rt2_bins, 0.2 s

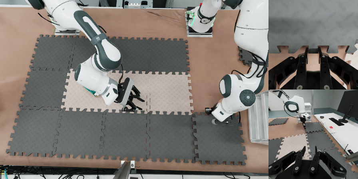R 677 68 231, 23 76 -61, 96 -29 0, 42. L 675 511 35, 0 0 -100, -1 -100 0, 25. Camera 872 45 1041, -32 -2 -95, -2 100 -1

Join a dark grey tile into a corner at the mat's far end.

0 128 128 128 128 128 128 132 128 128 128 128 128 128 253
